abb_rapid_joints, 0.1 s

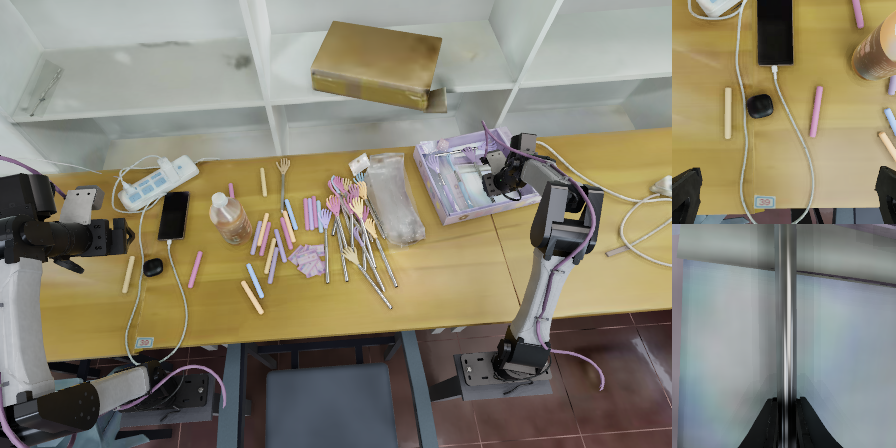R joints -14 133 97 -33 -8 -23, 510 -502 23, 37 6 -93, 18 -98 1, 8. L joints 12 74 90 -79 5 11, 274 440 313, 46 0 -89, -1 -100 0, 90. Camera -85 -15 974, 47 -1 -88, -7 -100 -2
T_ROB_R: MoveAbsJ [-14.2,133.2,97.3,-33.3,-8.5,-23.2], vmax, fine, tool0;
T_ROB_R: g_MoveTo 8.5;
T_ROB_L: MoveAbsJ [11.6,74.2,89.9,-78.9,5.3,10.8], vmax, fine, tool0;
T_ROB_L: g_MoveTo 89.6;

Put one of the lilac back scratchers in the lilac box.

T_ROB_R: MoveAbsJ [-14.2,132.8,97.3,-31.9,-11.5,-24.1], vmax, fine, tool0;
T_ROB_R: g_MoveTo 0.0;
